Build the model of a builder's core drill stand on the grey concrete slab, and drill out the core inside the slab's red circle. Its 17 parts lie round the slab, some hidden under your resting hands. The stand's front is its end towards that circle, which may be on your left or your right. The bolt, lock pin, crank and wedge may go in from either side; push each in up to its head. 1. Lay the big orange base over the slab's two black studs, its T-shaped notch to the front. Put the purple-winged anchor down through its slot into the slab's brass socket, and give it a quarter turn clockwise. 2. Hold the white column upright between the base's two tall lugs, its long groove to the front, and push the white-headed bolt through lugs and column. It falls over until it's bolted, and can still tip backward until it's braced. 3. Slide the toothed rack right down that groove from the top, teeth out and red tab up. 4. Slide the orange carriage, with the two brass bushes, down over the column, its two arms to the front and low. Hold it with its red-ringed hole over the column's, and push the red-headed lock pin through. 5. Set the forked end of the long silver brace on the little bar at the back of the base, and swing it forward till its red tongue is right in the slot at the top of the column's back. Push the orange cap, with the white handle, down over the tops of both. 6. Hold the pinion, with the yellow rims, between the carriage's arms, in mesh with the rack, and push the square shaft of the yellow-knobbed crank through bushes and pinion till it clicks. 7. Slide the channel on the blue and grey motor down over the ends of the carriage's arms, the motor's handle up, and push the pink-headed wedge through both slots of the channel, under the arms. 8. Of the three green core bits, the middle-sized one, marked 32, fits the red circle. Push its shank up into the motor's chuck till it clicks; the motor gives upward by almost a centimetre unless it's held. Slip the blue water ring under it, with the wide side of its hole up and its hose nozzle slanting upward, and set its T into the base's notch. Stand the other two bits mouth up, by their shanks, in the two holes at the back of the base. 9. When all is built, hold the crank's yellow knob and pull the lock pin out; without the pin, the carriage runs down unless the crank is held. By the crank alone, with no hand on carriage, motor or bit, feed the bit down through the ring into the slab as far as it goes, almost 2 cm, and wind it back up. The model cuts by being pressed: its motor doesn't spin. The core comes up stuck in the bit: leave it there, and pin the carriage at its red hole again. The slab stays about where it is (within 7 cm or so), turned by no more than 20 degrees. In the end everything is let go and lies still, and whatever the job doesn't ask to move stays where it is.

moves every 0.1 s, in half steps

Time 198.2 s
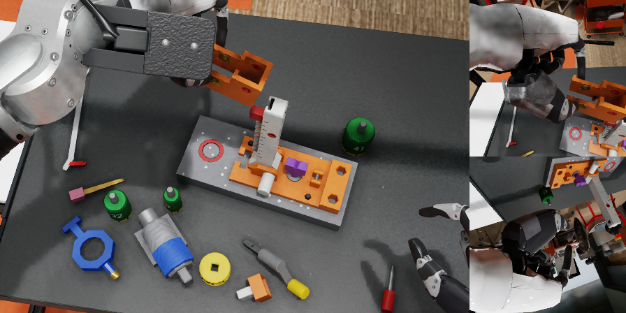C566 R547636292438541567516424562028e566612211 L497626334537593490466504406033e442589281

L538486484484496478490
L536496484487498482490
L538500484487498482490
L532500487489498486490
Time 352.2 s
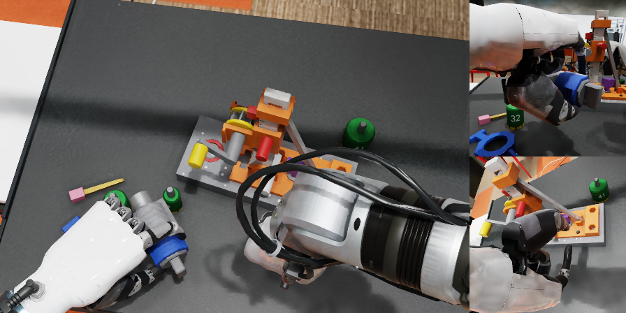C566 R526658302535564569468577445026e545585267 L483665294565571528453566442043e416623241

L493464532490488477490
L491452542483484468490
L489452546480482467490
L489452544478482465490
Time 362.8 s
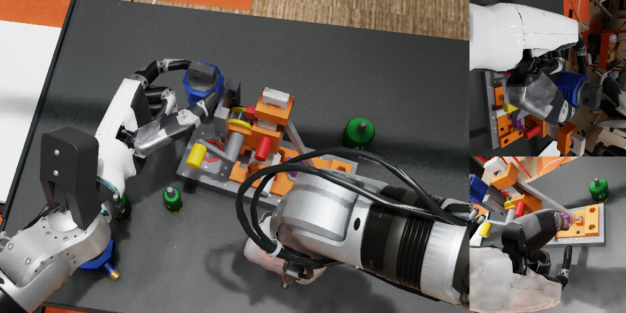C566 R526658302535564569468577445027e545585267 L493638335590490543539474412043e433632258

hold
hold
hold
hold
hold
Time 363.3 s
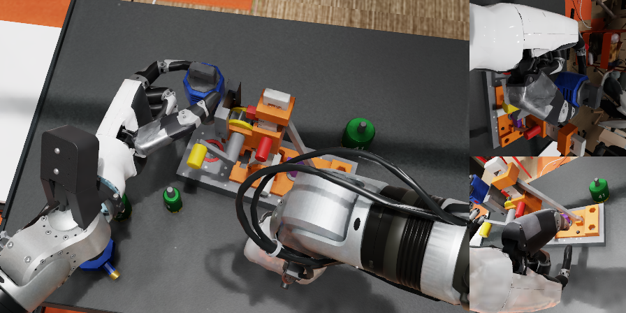C566 R526658302535564569468577445027e545585267 L493638335590490543539473412043e433632258

hold
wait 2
L500504498500498502490
L499512496499496504490
L499520496
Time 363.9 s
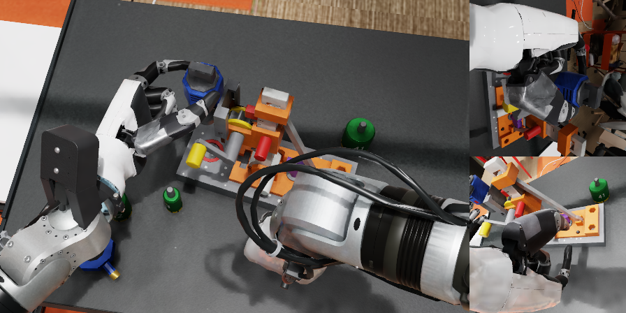C566 R526658302535564569468577445027e545585267 L493639335589490544540472413043e434632258

L501526496
L502530498
L502528498
L501528496
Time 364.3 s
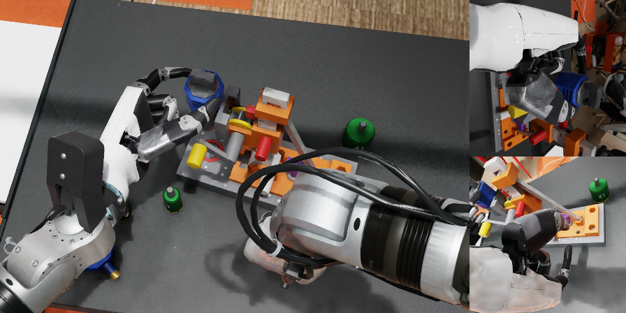C566 R526658302535564569468577445027e545585267 L493642335589491545541472413043e435633257

L501524496
L501522496
L501522496
L501522496
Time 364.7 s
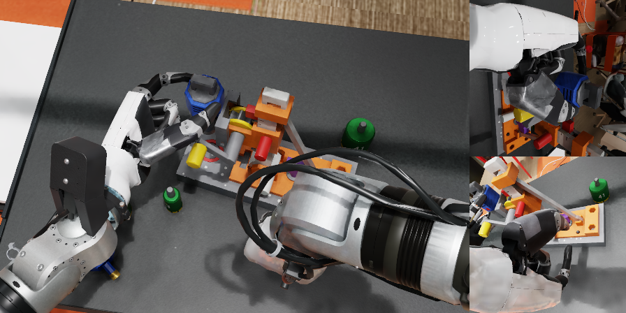C566 R526658302535564569468577445027e545585267 L493645335589491545541472413043e436634257

L501520496
L501516496
L501510496
L501508496
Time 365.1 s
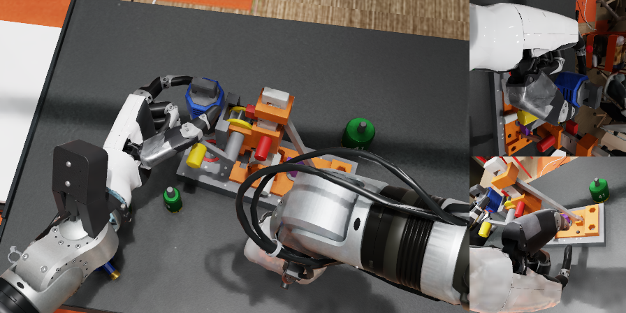C566 R526658302535564569468577445027e545585267 L493646335589491545541472413043e436635257

L501508496
L501508496
L501506496
L502504498
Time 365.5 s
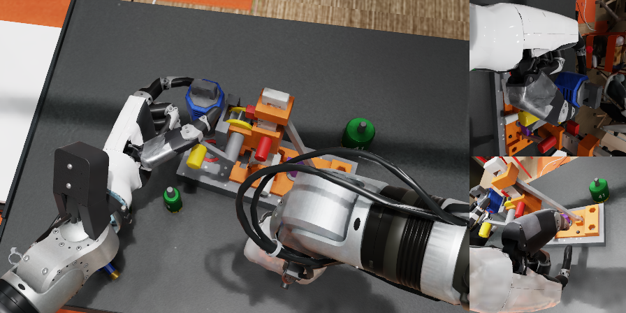C566 R526658302535564569468577445027e545585267 L493647335589491545541472413043e436635257

L502504498
hold
hold
L502502498500500500514
L500502498500500500510
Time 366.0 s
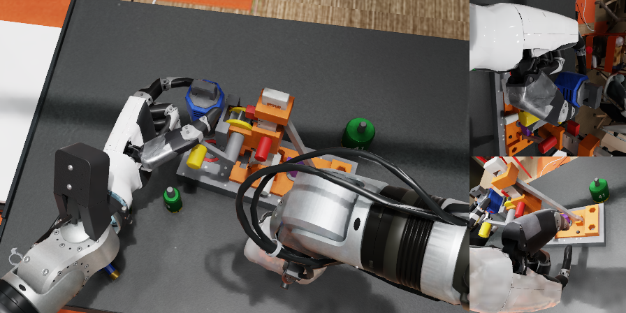C566 R526658302535564569468577445027e545585267 L493647335589491545541473413043e436635256

L500502500500500500509
hold
hold
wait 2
L500502500500500500514
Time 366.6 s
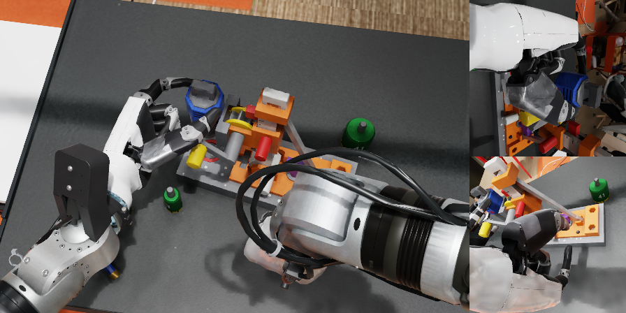C566 R526658302535564569468577445027e545585267 L493647335589491545541473413045e436635256

L500500498500500500514
L491488497500500500509
L481474497
L473464498
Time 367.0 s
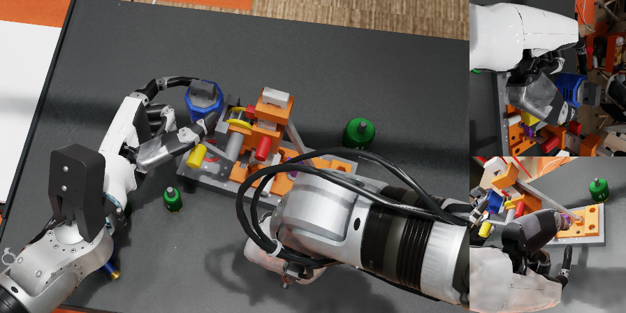C566 R526658302535564569468577445027e545585267 L491646334589493544541474413052e434634256

L470460501
L480472501
L488484502
L494492503
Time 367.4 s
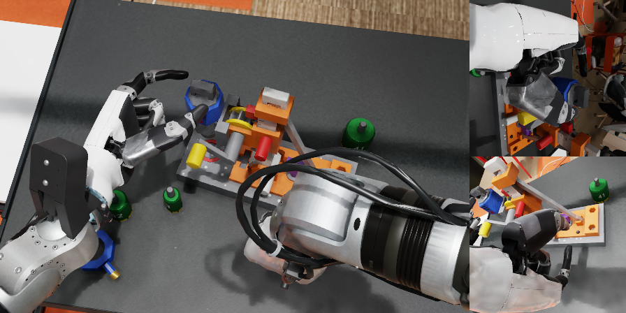C566 R526658302535564569468577445027e545585267 L489642334589492544541474413052e431632256

L492494503
L492494503
L492494503
L495496505
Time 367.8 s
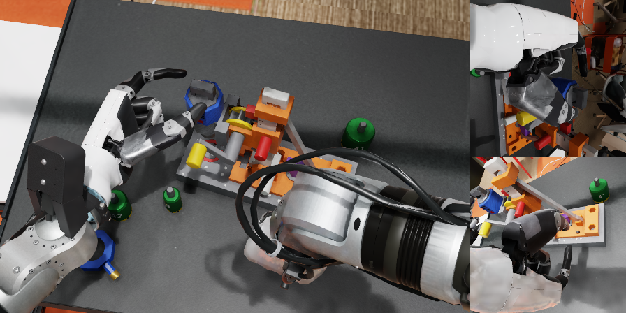C566 R526658302535564569468577445027e545585267 L488642334589492545541473413052e431632255

L496498503
hold
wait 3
L481506497502504512500
L462514492504508524500
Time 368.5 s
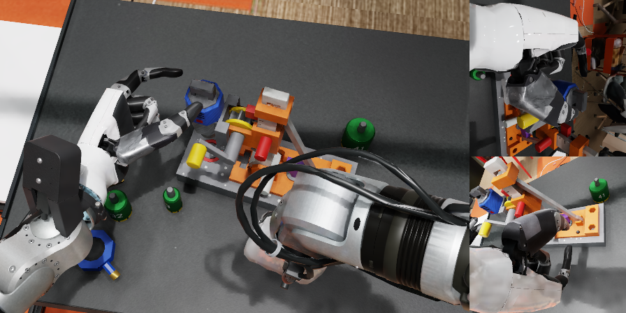C566 R526658302535564569468577445027e545585267 L486642334590495544542475413052e430631255

L449528484502512534477
L448538480498514537477
L446544481497514541490
L446548481497514543500
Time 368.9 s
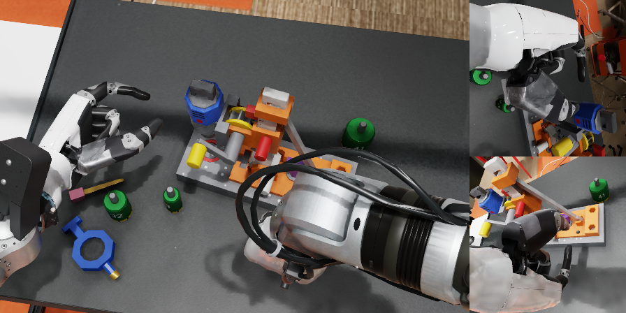C566 R526658302535564569468577445027e545585267 L476648331592515537539483410034e422625253

L444552479495514543500
L442556479495512545500
L438554480495512545500
L438554480493512546500
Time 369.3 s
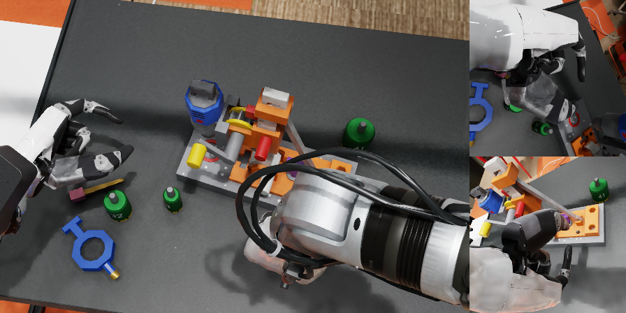C566 R526658302535564569468577445027e545585267 L467656327588539528535490407034e418619252

L434554481493510546500
L432556479493510546500
L432556481493510546500
L430556481491510546500
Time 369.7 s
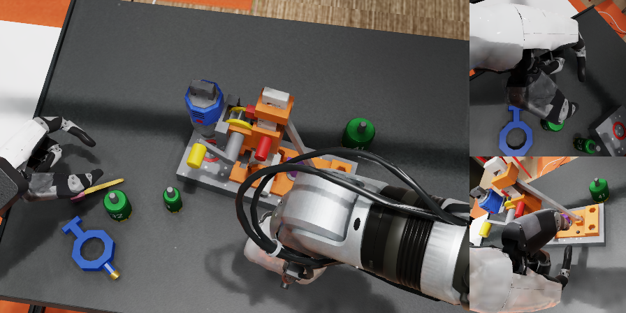C566 R526658302535564569468577445027e545585267 L457665323577560520530494405034e415615252

L430558481491510546500
L432554483493508544500
L447540488495506533500
L458536493496504525500
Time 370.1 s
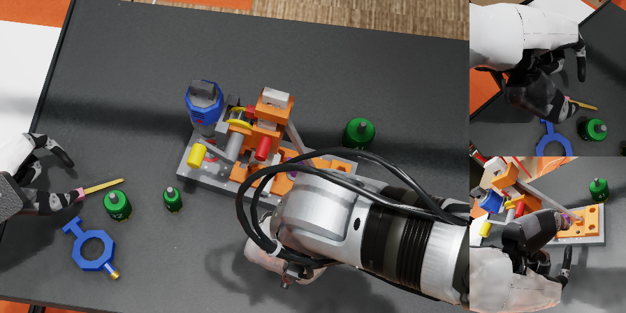C566 R526658302535564569468577445027e545585267 L449673320564576513525496403034e415613252

L465536496497502521500
L467536497499502520500
L473530498499502516500
L478524500498502514500
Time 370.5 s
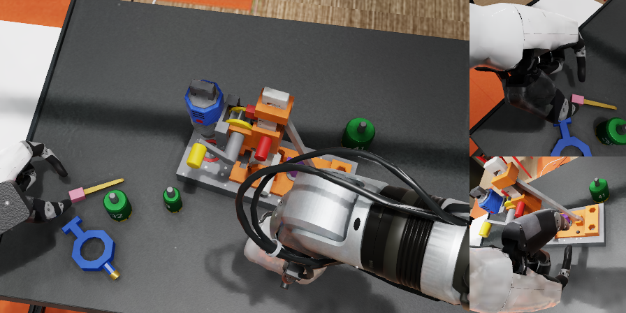C566 R526658302535564569468577445027e545585267 L446678319557581511523497403034e416615253

L484520501500500510500
L490520502499500506500
L490520504
L490520504
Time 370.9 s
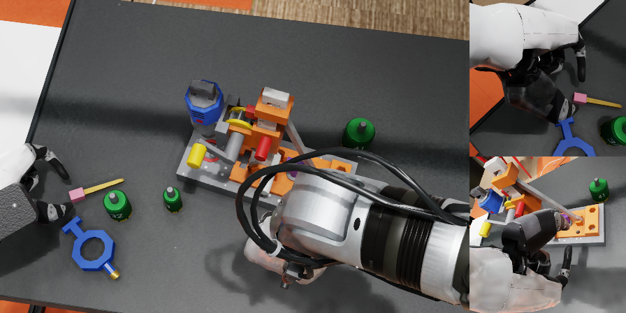C566 R526658302535564569468577445028e545585267 L446680319556582510522497403034e417616254

L492518501
L492512501
L490506502
L488502504
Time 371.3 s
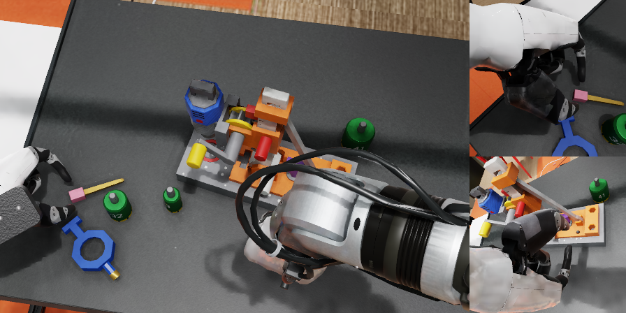C566 R526658302535564569468577445028e545585267 L446682319556582510522497403034e418617254

L490502504
L490502502
L490504502
L492502501
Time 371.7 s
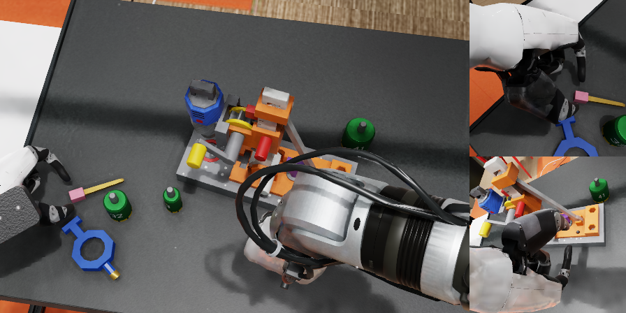C566 R526658302535564569468577445028e545585267 L445682320555583510523497403034e418617254

L492502501
hold
hold
hold
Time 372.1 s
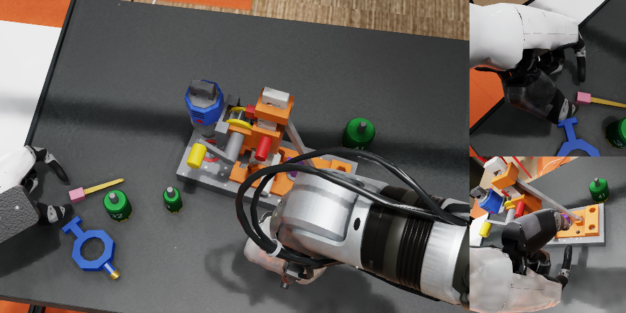C566 R526658302535564569468577445028e545585267 L445682320555583511523497403034e418618254

hold
L502512500501500504500
L506524499
L508530501
L506528501
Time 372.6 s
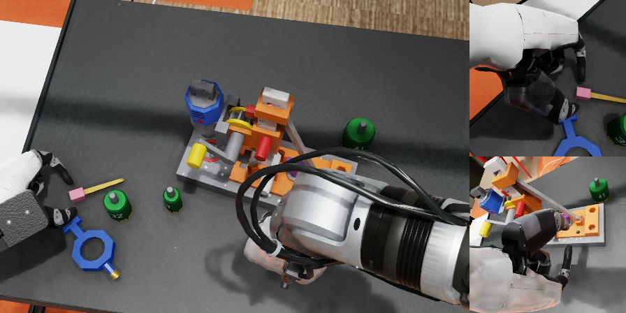C566 R526658302535564569468577445028e545585267 L446686320553584511523498403034e419620255

L504518501
L504512501
L502508500
L504504499
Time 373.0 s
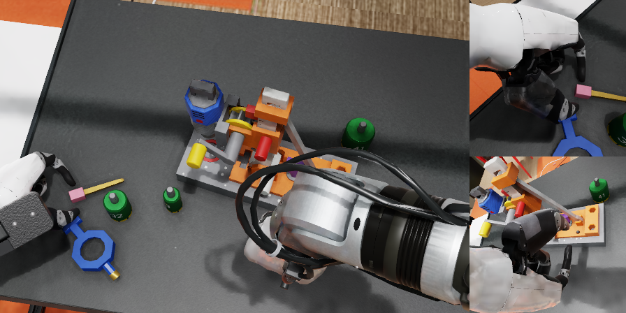C566 R526658302535564569468577445028e545585267 L446688320553584511523498403034e420621255

L506504499500500500485
L508508499500500500485
L508508499500500500477
L506504499500500500485
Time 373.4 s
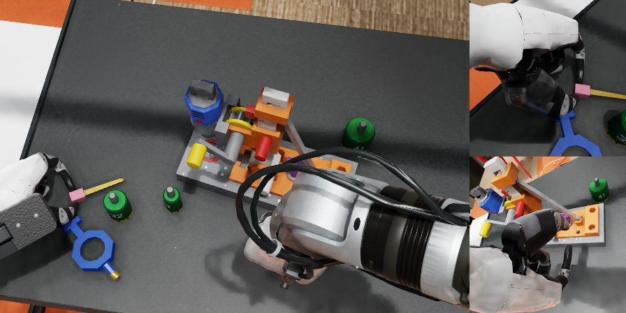C566 R526658302535564569468577445028e545585267 L447688320553584511523499403013e421621255

L502502500500500500493
L502502500500500500493
L502502500500500500493
L504484499
L504466497
L506452499
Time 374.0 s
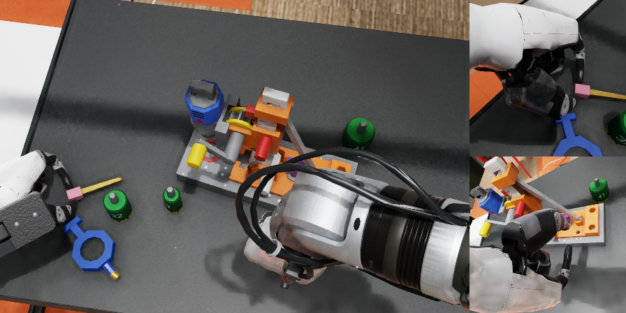C566 R526658302535564569468577445028e545585267 L446685320551585511522499402013e419620255

L506448501
L504466501
L504482499
L504494499
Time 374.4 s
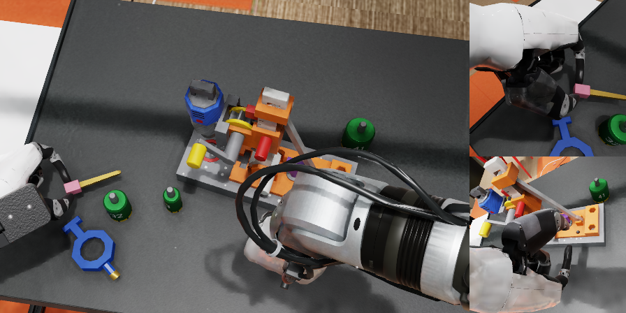C566 R526658302535564569468577445028e545585267 L447680320552585511522499402013e417616254

hold
hold
hold
hold
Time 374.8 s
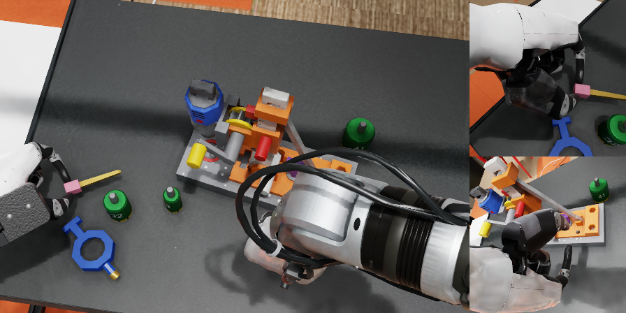C566 R526658302535564569468577445028e545585267 L447680320552585511523499403013e417616254

hold
hold
hold
R485484505500504514500 L510482500506496485493
R467470510501508530500 L523464502514494471493
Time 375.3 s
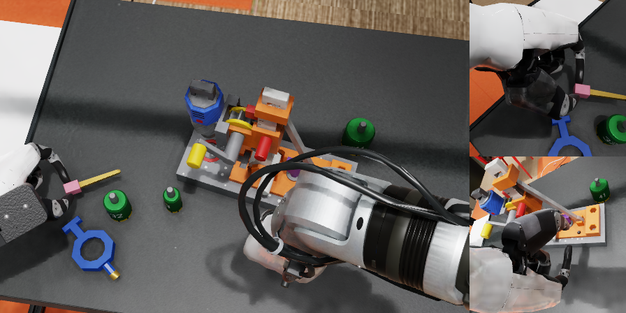C566 R525657303534565568464576446028e546584266 L447679319555582513524499403013e417616253

R453464508497512543500 L536452500518492461493
R444468503495510545500 L544448499519490456493
R445472501493510546500 L546450494519490454493
R445472499493510546500 L546450494519490454493
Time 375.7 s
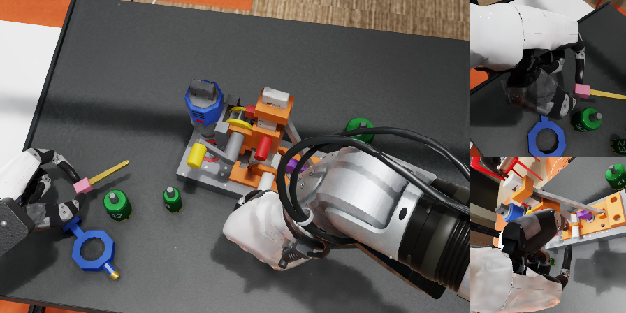C566 R518652303522573565443563447028e550583263 L453673317572566523531500405013e415617248

R445472497492510548500 L547452492518490452493
R445472497492510548500 L547454488516490453493
R443470499492508548500 L546454486516490453493
R443470499492508548500 L546454486516492453493
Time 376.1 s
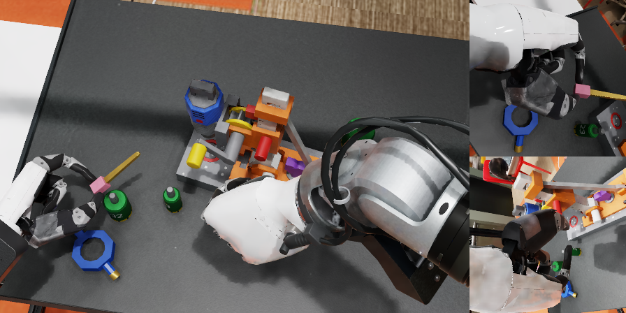C566 R510648303506580559426544449028e553584261 L460667315584543533537499407013e416621243

R445468499492508548500 L548456484516492453493
R445466499492508548500 L546458482515492453493
R445464499492508550500 L541462481513492453493
R443464499492508550500 L541462479513492453493
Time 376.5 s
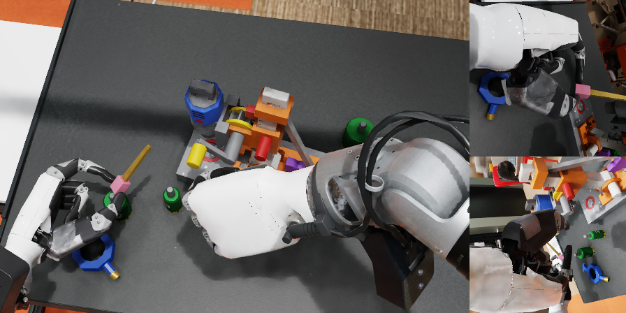C566 R502644302488583555415520451028e556587259 L468660313590516540542496409013e419627239

R445462501492508550500 L543462477515492453493
R443460501492506550500 L542462475513494455493
R446462503492506550500 L546464472513496455493
R446462505494506548500 L548468470511498458493
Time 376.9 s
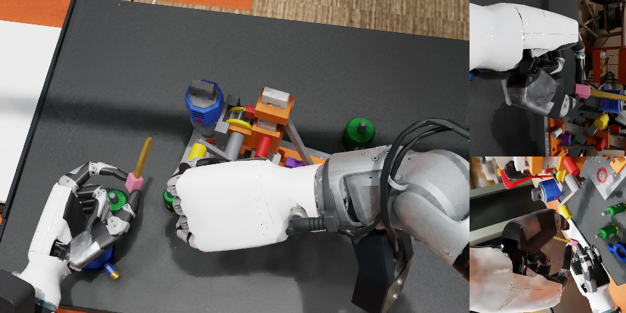C566 R494641302469580551411494455028e558591258 L473654311587488547546491412013e425634236

R460468505496504535500 L538480475507500468493
R462474504497504531500 L535482476506500475493
R464482506497504529500 L535484476506502477493
R464486504497502529500 L538482473506502475493
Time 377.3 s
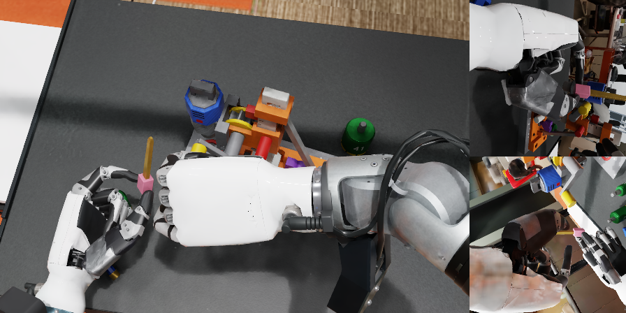C566 R488639302458576550412479457028e557595258 L477650309582472549548488413013e431638234

R471484507498502525500 L536486474505504479493
R477488508499502516500 L531488479504504487493
R481494507500502512500 L525494482503506493493
R485498507499500508500 L522498484501506496493
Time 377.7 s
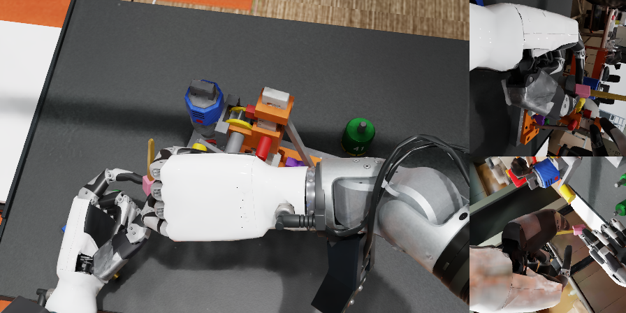C566 R485640303453573550413472458028e556598259 L478649308580467550548487414013e433639233

R487502506499500508500 L522498484499506496493
R489504506 L522498486499506496493
R492502503 L522496486499508496493
R496496501 L518500489500506498493
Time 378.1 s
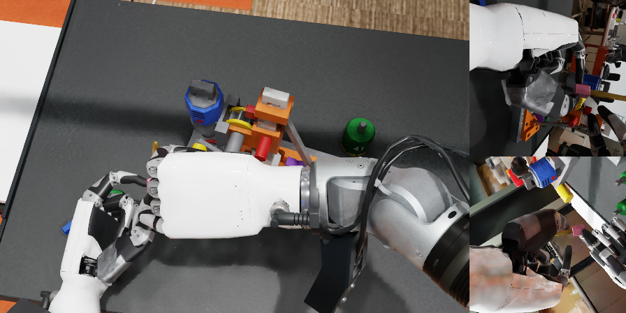C566 R484641304452572550414471459028e555599260 L480649307580466549547486413013e434640233

R496494501 L513498492
R496494499 L505500495
R496494499
R496494499
